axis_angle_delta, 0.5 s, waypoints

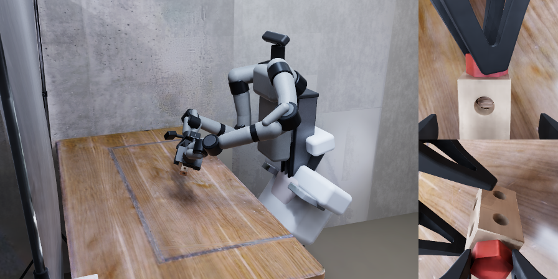R 411 41 117, 33 80 -50, 35 -59 -73, 24. L 428 87 113, -5 -71 -70, -89 35 -29, 61. Camera 919 1696 836, -32 -88 -34, -94 34 0

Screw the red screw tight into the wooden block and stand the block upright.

right position: 0.2 -0.8 -0.2; rotation: -0.48 0.25 0.84 11.0; gripper: 0.0
left position: 0.0 4.3 5.8; rotation: 0.32 -0.85 -0.41 1.0; gripper: 6.2
